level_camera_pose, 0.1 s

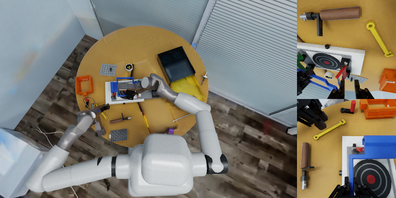R -154 1122 391, -64 77 -4, -10 -3 100, 10. L -276 1091 315, 14 84 52, -97 21 -9, 20. Camera 1227, 0 95 31, 100 0 0
R461781348436577496490497600010 L431773329514584552403521491020

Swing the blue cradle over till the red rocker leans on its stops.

R462781348439579496490497600000 L431773329514584552403521491021
